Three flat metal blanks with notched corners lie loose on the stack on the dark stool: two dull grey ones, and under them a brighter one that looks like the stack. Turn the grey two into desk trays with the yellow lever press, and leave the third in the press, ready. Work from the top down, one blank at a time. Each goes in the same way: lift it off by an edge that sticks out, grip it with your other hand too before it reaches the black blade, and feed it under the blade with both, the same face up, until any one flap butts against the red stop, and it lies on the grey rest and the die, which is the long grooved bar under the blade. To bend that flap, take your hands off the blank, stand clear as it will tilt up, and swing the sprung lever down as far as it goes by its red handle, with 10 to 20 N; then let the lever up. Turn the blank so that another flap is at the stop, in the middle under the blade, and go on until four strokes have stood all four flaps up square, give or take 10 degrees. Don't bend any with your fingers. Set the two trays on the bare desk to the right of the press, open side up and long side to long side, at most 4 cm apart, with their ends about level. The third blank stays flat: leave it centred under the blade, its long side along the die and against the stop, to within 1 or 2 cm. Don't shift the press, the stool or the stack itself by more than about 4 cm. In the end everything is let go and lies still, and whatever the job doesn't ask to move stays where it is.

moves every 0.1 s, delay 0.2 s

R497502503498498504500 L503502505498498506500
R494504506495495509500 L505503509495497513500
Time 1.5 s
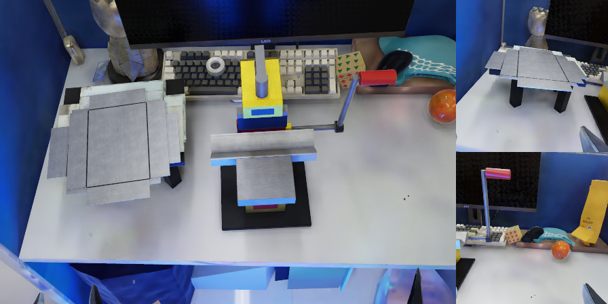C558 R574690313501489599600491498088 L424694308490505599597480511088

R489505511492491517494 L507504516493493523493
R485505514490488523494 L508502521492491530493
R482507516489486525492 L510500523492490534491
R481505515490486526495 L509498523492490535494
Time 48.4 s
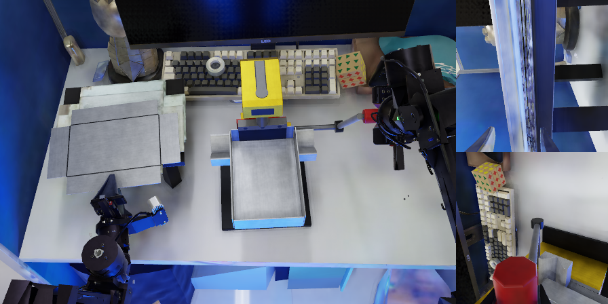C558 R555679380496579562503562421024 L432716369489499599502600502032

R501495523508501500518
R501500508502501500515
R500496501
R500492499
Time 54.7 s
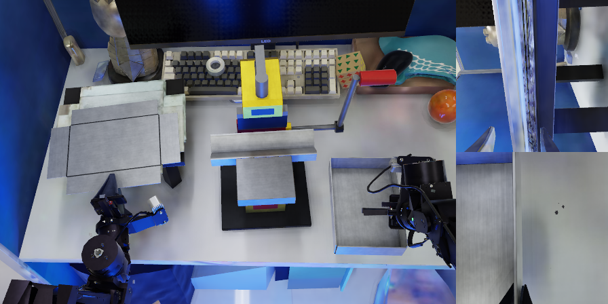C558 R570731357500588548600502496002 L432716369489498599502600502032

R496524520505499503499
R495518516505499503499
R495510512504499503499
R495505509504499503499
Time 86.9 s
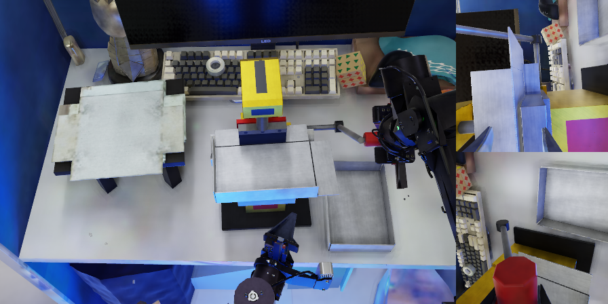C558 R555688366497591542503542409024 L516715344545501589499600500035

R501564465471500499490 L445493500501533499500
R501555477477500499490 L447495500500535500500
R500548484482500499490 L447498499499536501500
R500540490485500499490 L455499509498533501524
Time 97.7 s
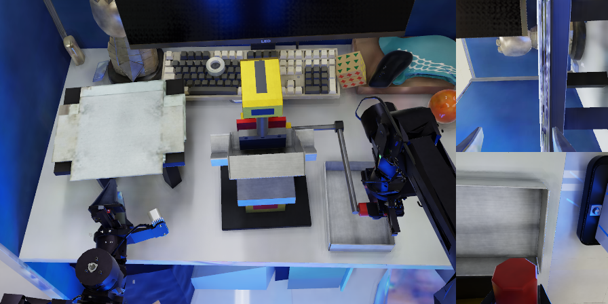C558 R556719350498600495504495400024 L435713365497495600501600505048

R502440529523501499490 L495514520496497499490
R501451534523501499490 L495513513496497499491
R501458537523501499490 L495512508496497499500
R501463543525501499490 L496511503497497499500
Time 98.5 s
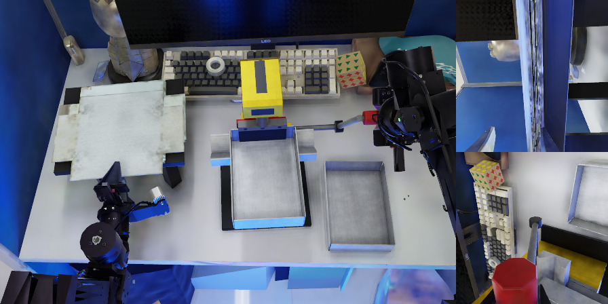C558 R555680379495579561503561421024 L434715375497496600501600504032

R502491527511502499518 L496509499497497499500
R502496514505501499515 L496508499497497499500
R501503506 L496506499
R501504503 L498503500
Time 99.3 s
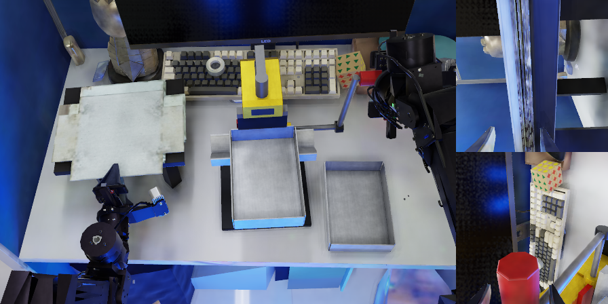C558 R554674393496564577503577436040 L433717375494499600502600501032

hold
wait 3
R500496490500500500507
R500493480500500500507
R495491467499494495512
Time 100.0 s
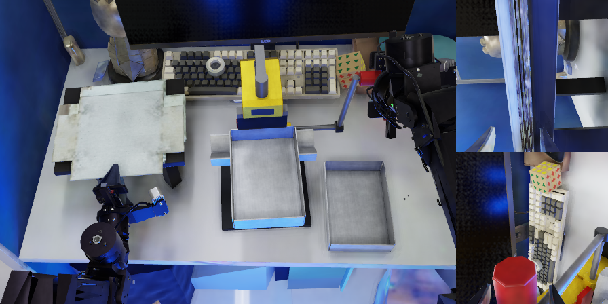C558 R554675393496565576503576436042 L433717375494499600502600501032

R488491459499487489508
R478506464497478481500
R473516474496472476500
R471522480495469473500
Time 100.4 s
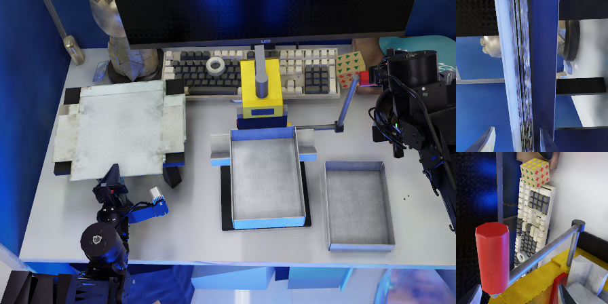C558 R552673381494566575517574435053 L433717375494499600502600501032

R471522479495468472500
R472520477495468472500
R473520476495469472500
R474521476494469472500
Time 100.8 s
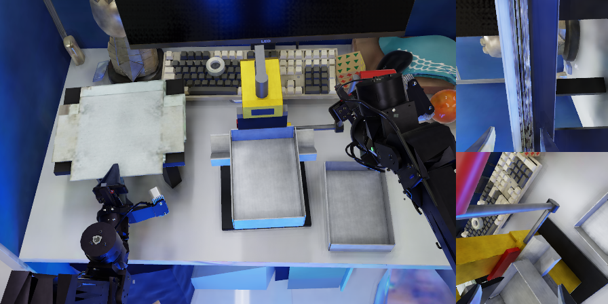C558 R542681373489573567562558447053 L433717375494499600502600501032

R474523477494469472500
R474525478494469472496
R474527479494469472500
R479534488495476478489
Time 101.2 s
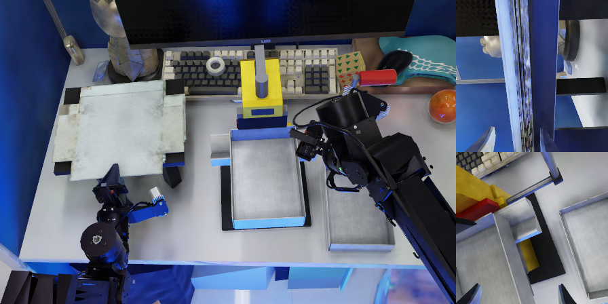C558 R531688365490580559593529476053 L433717375494499600502600501032

R485541497496484484491
R491540506498492492486
R494535512500497497491
R496523511501500500492
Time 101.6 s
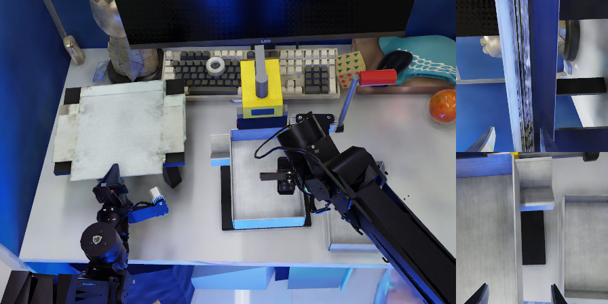C558 R523699361495585552600505502043 L433717375494499600502600501032

R497515507
R499506503
R500503501
R501502500
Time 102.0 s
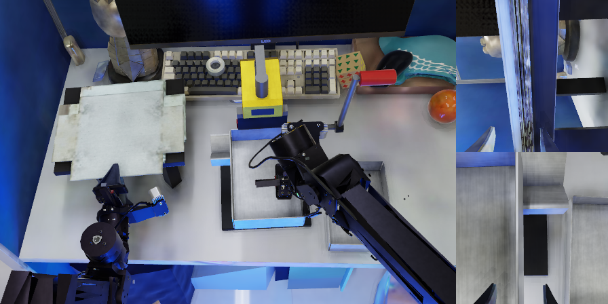C558 R521709364496585553600503504032 L433717375494499600502600501032

R501502500
hold
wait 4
R500501499499500500469
R500500499499500500469
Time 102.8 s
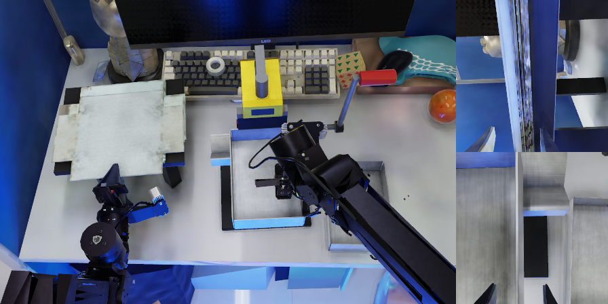C558 R521710364496585553600503504032 L433717375494499600502600501032

R502496490500500500483
R504492481
R520492470
R531492465
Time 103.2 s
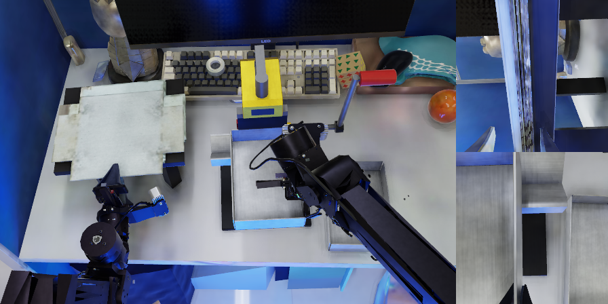C558 R522710364496585552600502504002 L433717375494499600502600501032

R547493475501501501499
R557495488502501502499
R561496495503501502499
R560496495503500502499
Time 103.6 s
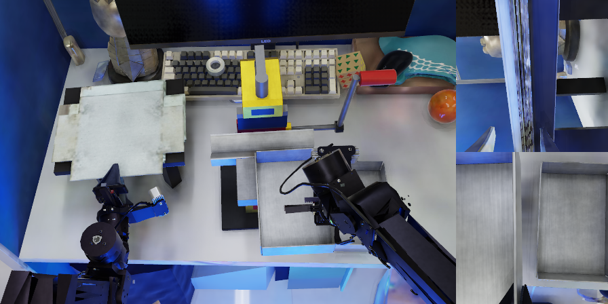C558 R537710351498587549600501502002 L433717375494499600502600501032

R558497495503499502499
R557497495504498502499
R556495496505498502499
R555494496505498502499
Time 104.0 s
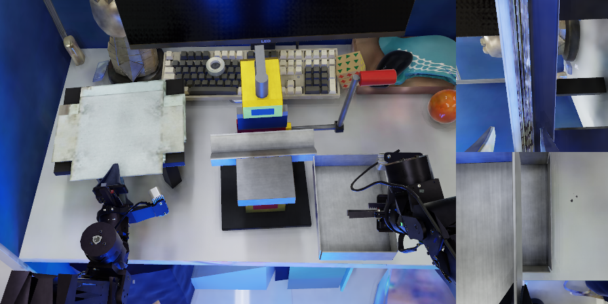C558 R563711347500587548600501498002 L433717375494499600502600501032

R555494496504497502499
R555495496504497502499
R553501501504497503499
R550508505503496503499
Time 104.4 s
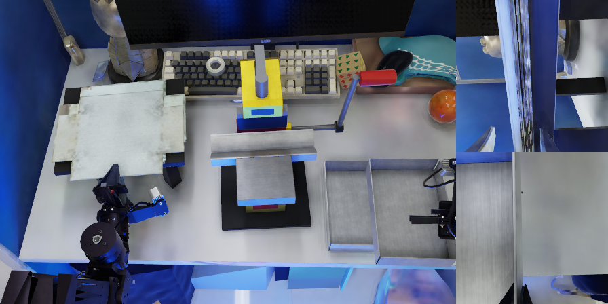C558 R585712344501587549600502496002 L433717375494499600502600501032

R532522523504496502499
R515530538506496501499
R501535547506495502499
R498537546505497502499
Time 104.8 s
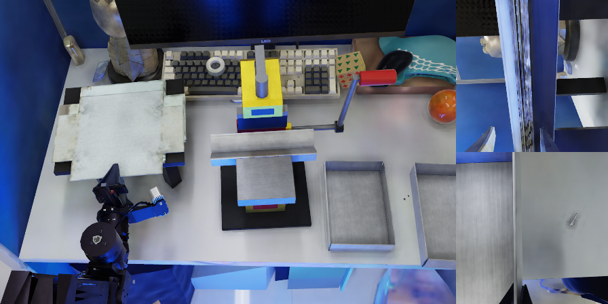C558 R607720346501588548600503494002 L433717375494499600502600501032

R497535540506498502499
R498532536507499501499
R498527525506499501499
R498526515505499502499
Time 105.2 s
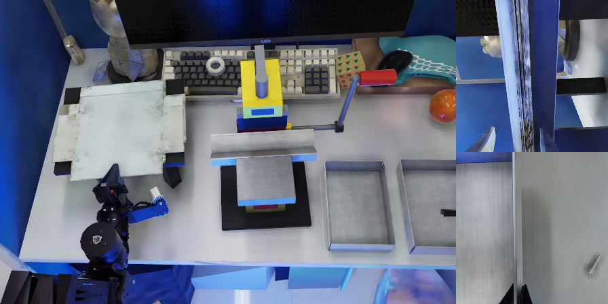C558 R607738359499588548600503497002 L433717375494499600502600501032

R497515509504499502499
R497506509505499502499
R496499508504499502499
R496499506503499502499
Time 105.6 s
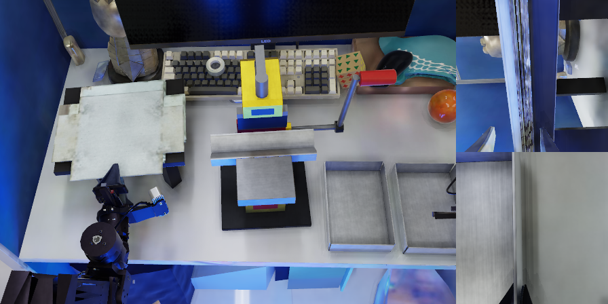C558 R607748362499587549600503497002 L433717375494499600502600501032

R495499505503498502499
R496499504503499502499
R496499504503499502499
R495499504502498502499
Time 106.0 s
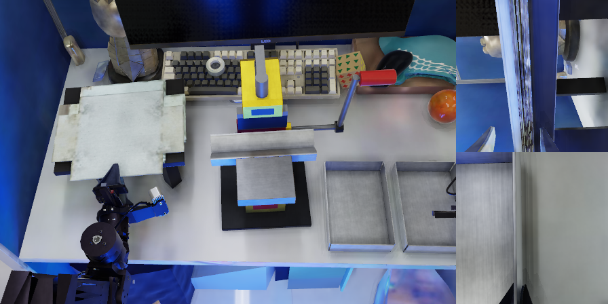C558 R607748363499586551600503497002 L433717375494499600502600501032

R496499503501499502499
R496499502
R497499501
R497499501
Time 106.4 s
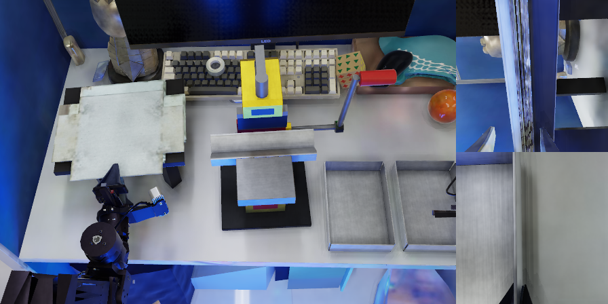C558 R607748364499586552600503497002 L433717375494499600502600501032

R498499501
hold
hold
hold
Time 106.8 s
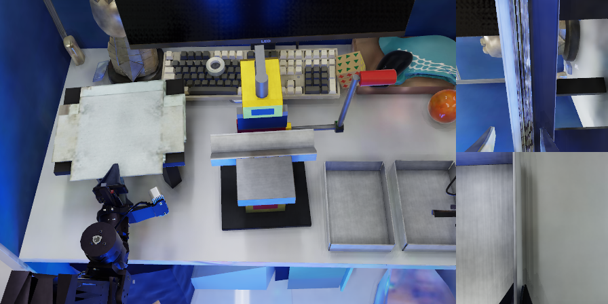C558 R607748364498585552600504497002 L433717375494499600502600501032

hold
hold
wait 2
R501500500500500500527 L500500500500500500468
R501500500500500500527 L500500500500500500468
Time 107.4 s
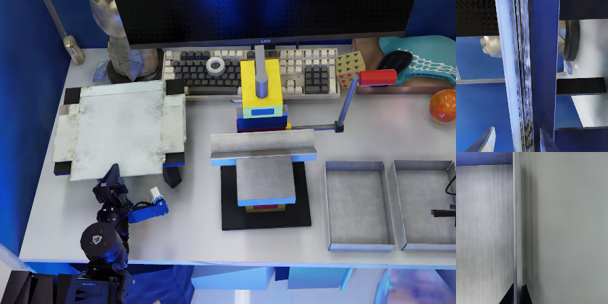C558 R606748364497585552600505497002 L433717375494499600502600501032

R502490497500500499519 L500491500500500500482
R503481493 L500481500
R503462490 L500464499
R503450489 L500448500
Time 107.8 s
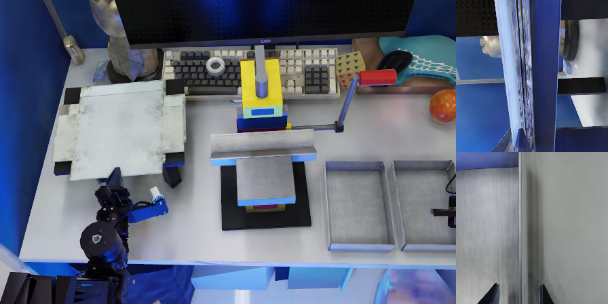C558 R605747364495585552600506498027 L433717375494500600502600501002

R502456488 L500446501505500500499
R501468488 L501449501508500500499
R501487490497500499500 L501466501507500500499
R502497494 L501477501506501500499
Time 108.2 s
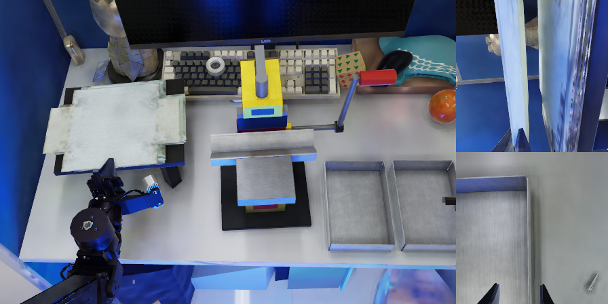C558 R606728362496584554600506498027 L432705375494505600502600495002

R502501497 L501480501506501500499
R502501497 L501477501508500500499
R503501498 L502475501509501500499
R503501498 L501474501509500500499
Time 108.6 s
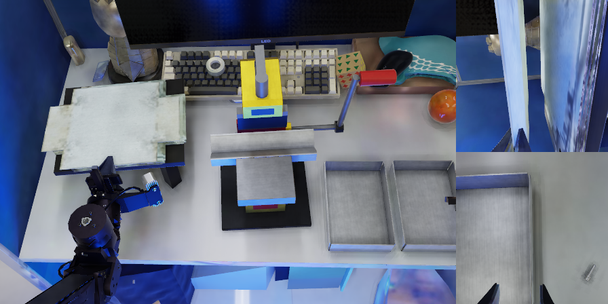C558 R605726361496585553600506498027 L432705374494507600502600493002

R502500498 L501477501508500500499
R502500498 L501485501506500500499
L501494500
hold
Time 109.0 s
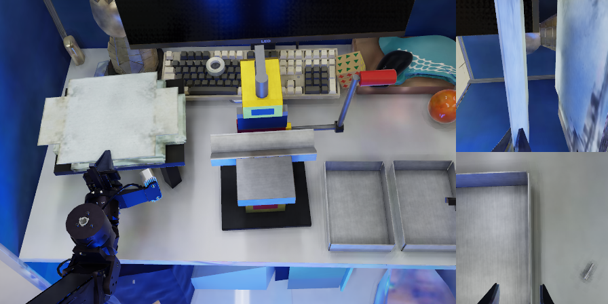C558 R606726360497585552600505498027 L432699375494500600502600500002

hold
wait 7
R493498498500500506500 L503503489
R485496495501500511500 L506504478
R472491491502500521505 L511504459500501500499
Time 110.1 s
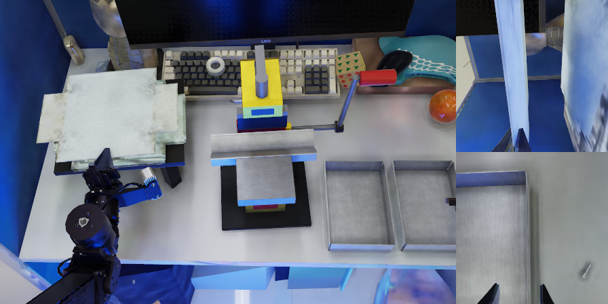C558 R606726360497585552600505498027 L433698375494499600502600501002

R463488489502501527505 L514501447
R458487488502501531506 L516501441
R457486488502501532500 L515502441501500499499
R457485487502501532505 L519504443
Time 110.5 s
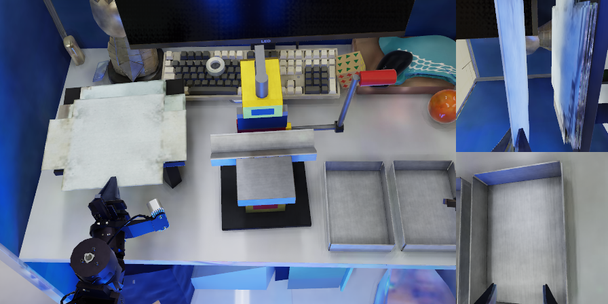C558 R597723356477581554596529497032 L438701358495500600501600500002

R458484488503500532500 L523506446
R458483489503500532505 L535509455498500500499
R459482490503500532500 L543509462
R459481490503501532505 L551507476
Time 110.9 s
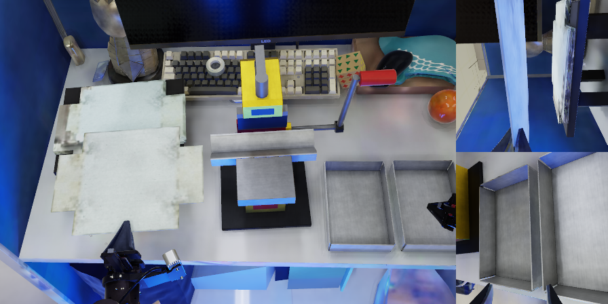C558 R582719350449566555578563496038 L448700336496497600503600503002

R459481490504500532500 L554504487498499501499
R460480490504500531505 L556501496
R461479490504500531500 L559499499
R461477490504500531505 L560501501
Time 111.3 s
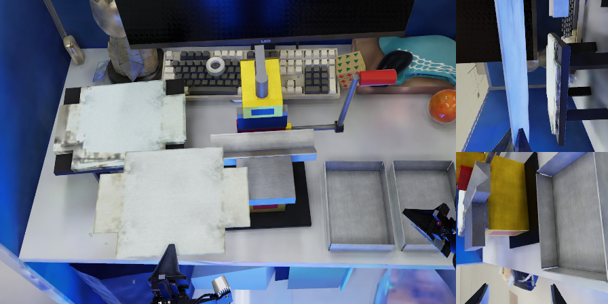C558 R567715345430541558548587496043 L469701328497499600502600502002

R462477490504500531500 L560502501499500501499
R464485497504500525500 L556509501
R466495504503501520500 L553517501498501503499
R473501512502502511500 L539529501498500504499
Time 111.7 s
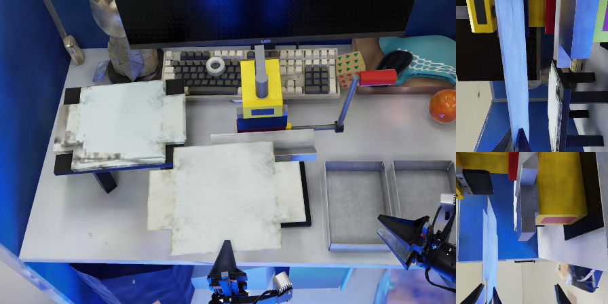C558 R552711340421512559514599498048 L493699329497497600505600503002

R479502515503502505500 L528537500499500504499
R483502518502502502494 L514532500499500503499
R483503517501501501494 L508522500
R484501515501501501486 L505510501
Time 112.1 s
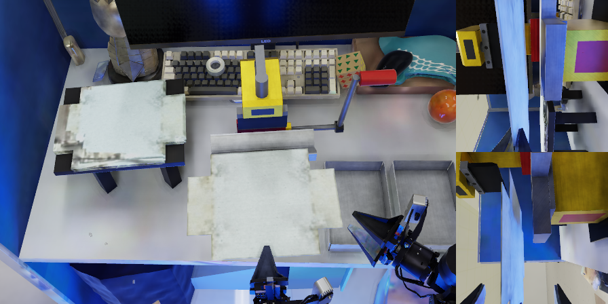C558 R542712344420501560501600499047 L507709329497498600503600502002

R485501513501501500489 L503507500
R490500510501501500490 L502506500499501503499
R493501508501500500495 L502506500499501503499
R497502504 L502506500498501504499
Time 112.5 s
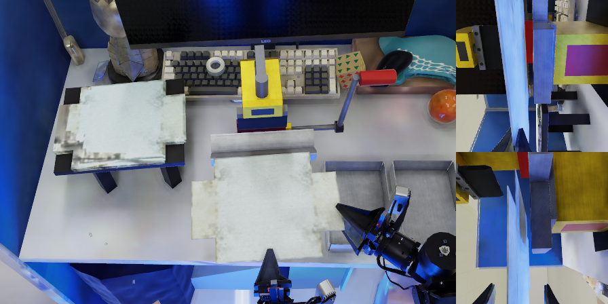C558 R536713349420500560500600499032 L508711330496497600505600503002

R498501502 L503506500498501504499
L502505500499501503499
L502502500
L502501500
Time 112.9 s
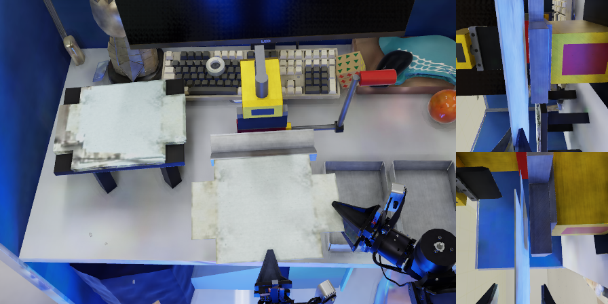C558 R535713350420501560500600499029 L508713330496498600503600502002

hold
hold
hold
hold
